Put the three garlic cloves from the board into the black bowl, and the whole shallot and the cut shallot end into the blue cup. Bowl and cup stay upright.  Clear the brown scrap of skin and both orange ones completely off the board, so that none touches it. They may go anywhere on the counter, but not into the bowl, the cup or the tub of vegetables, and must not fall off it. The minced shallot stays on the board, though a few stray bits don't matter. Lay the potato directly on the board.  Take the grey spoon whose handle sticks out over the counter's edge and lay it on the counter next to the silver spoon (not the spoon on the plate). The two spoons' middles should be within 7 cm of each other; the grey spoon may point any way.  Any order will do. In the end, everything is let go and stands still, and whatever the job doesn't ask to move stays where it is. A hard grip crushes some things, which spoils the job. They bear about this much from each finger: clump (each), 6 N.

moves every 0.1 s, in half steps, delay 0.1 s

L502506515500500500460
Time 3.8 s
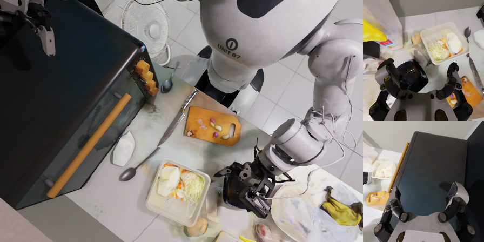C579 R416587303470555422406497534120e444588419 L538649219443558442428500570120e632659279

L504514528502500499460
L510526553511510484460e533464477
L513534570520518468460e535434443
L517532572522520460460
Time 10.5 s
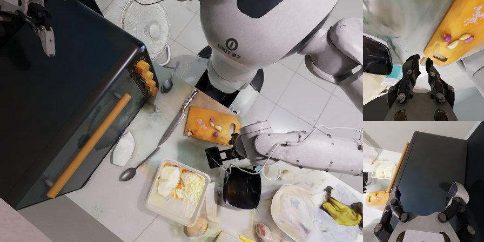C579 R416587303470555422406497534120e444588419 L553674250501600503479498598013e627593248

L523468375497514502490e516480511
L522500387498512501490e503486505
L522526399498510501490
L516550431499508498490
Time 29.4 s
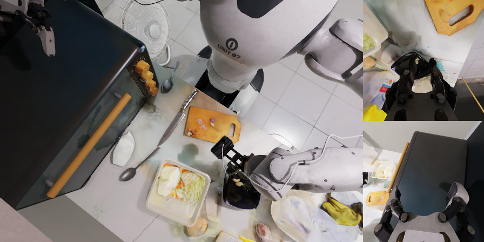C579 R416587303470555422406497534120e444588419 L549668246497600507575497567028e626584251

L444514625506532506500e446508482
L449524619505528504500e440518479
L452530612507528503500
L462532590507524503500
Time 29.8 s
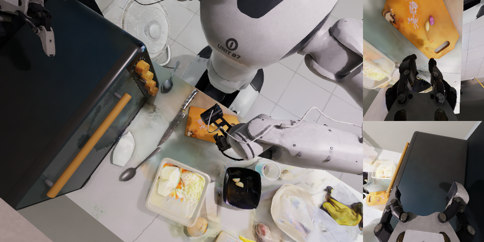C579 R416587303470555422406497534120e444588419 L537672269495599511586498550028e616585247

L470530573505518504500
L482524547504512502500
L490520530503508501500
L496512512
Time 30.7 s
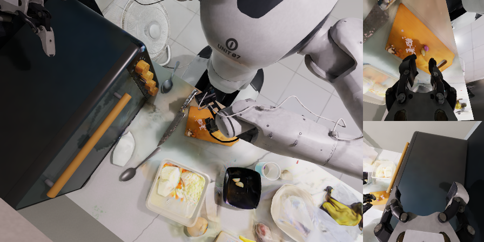C579 R416587303470555422406497534120e444588419 L533678280494599514591499541026e607588245

L513540499502500499495
L511532498
L509526499
L506520499
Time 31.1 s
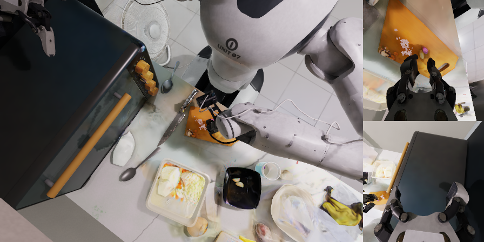C579 R416587303470555422406497534120e444588419 L535685280495599514591499541022e607592245

L505516497
L503514498
L502514499
L502514499
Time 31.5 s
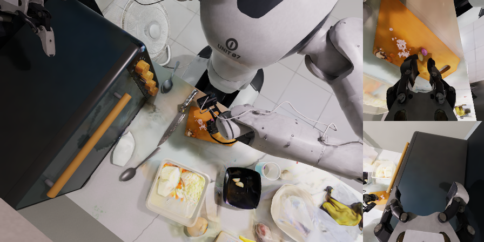C579 R416587303470555422406497534120e444588419 L535688279495599514591499541022e607594244

L500514500
L500510500
L500506500
hold
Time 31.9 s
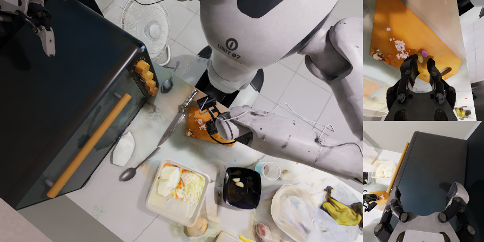C579 R416587303470555422406497534120e444588419 L535689279495599514591499541022e607595244

hold
hold
L500500500500498500479
L500500500500500500479
L503500501500500500489
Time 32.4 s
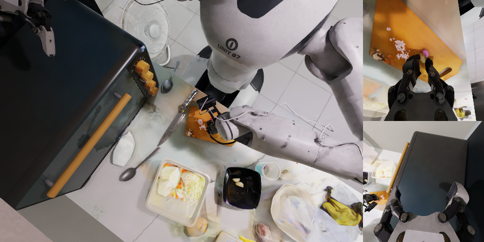C579 R416587303470555422406497534120e444588419 L535689279495599515591499542010e607595244

L502500499500500500492
L500500500500500500492
L500500500500500500492
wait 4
L504484491
L506468482500498500492
L515450448496480498492
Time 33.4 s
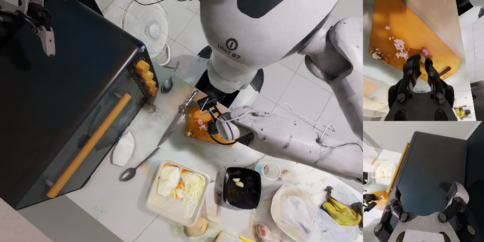C579 R416587303470555422406497534120e444588419 L536687278495599515591498542010e610593245

L525438419494464494492
L531438391492456495492
L533444380491454496492
L539456374492452495492
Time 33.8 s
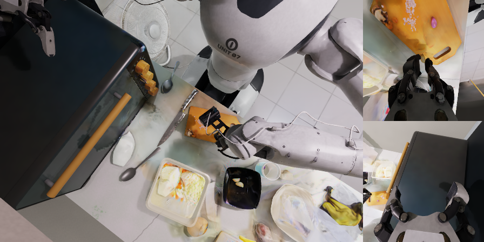C579 R416587303470555422406497534120e444588419 L543676259496599510575496566010e620588247

L539462374492452495492
L542476370493452493492e532506510
L543488372493452493492e519510504
L537512385495454496492
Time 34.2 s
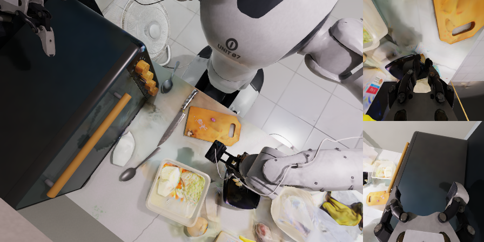C579 R416587303470555422406497534120e444588419 L552671234499600504550497587010e626587250

L535530398495458496492
L529550423497468495492
L522560444497476495492
L511560472501488497492
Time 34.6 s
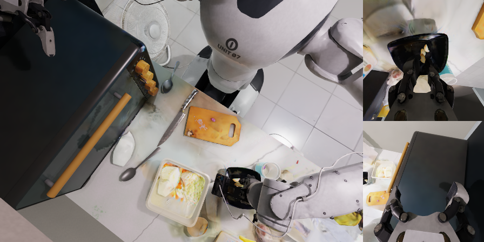C579 R416587303470555422406497534120e444588419 L557679218500600501528499596010e626590249

L508554486
L504540495
L502530499
L500516500
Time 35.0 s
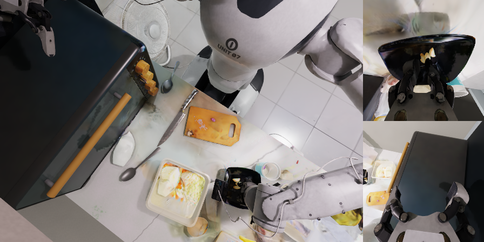C579 R416587303470555422406497534120e444588419 L558687216501600502526498596010e624593247

L500506500
hold
hold
L500500500497500499514
L500500500497500499514
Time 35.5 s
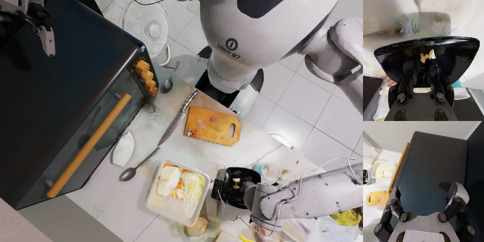C579 R416587303470555422406497534120e444588419 L558688216501600501526499597011e624594247

L499500503500502500511
hold
hold
hold
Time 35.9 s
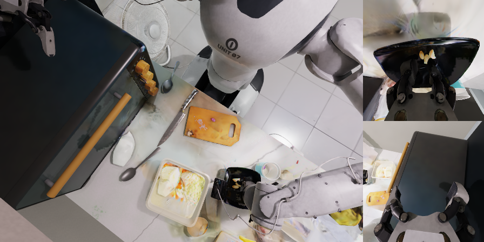C579 R416587303470555422406497534120e444588419 L558688216501600501527499596022e624593247

hold
L498482501
L499466506
L487440532
L478426559
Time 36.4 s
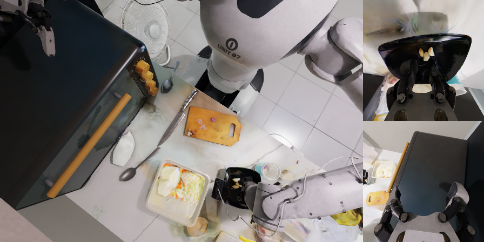C579 R416587303470555422406497534120e444588419 L558682218502600502526498597022e625591248

L464430586499504503500
L460444603498506501500
L459462615500508500500
L458472618500508500500
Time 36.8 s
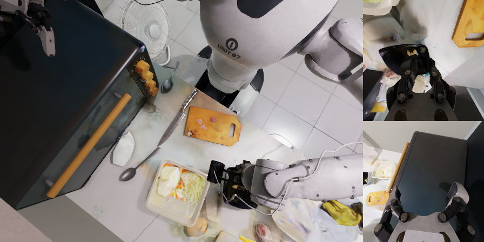C579 R416587303470555422406497534120e444588419 L551671238501600501527499596022e624586249

L459482620500508500500
L458488621500508500500
L459500623500508500500e433468495
L460506621500508500500e421468498
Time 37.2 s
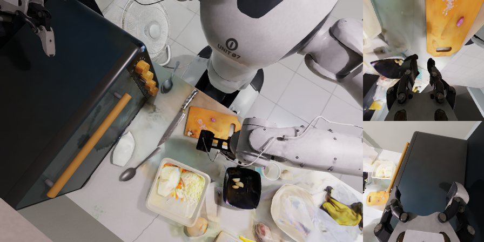C579 R416587303470555422406497534120e444588419 L542668261500600502530498595022e615582248

L466514611499508498500
L467520601499508498500
L475528581500506500500
L484534564
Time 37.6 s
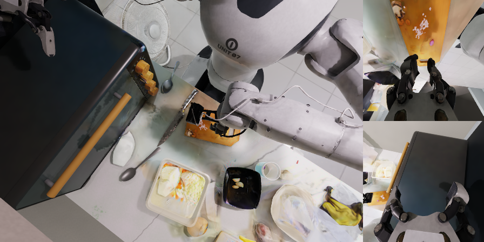C579 R416587303470555422406497534120e444588419 L535672281500600501533499594022e601579248

L493532538502504499500
L497526521
L501516509
L500506504
